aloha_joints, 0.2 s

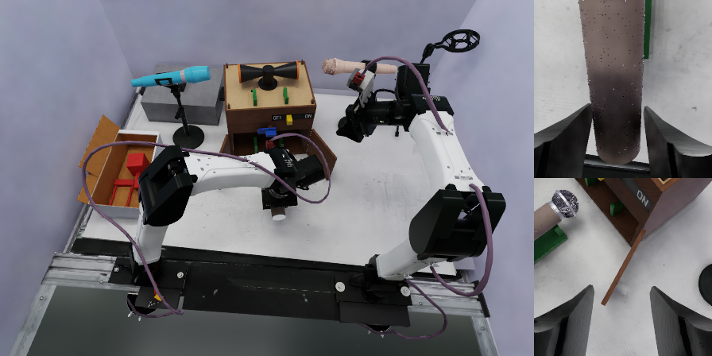R joints 0 88 84 -46 -45 -45, 375 -200 258, 45 72 -54, 87 -49 7, 47. L joints -63 114 91 -58 -23 -72, 213 -34 80, 41 7 -91, 17 -98 1, 41. Camera -188 -13 849, 53 2 -85, 7 -100 2
[-1.098, 1.982, 1.581, -1.020, -0.407, -1.250, 0.48, 0.005, 1.534, 1.468, -0.804, -0.787, -0.782, 0.55]

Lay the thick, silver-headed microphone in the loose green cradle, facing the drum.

[-1.100, 1.982, 1.570, -1.016, -0.398, -1.247, 0.00, 0.005, 1.534, 1.468, -0.804, -0.787, -0.782, 0.56]
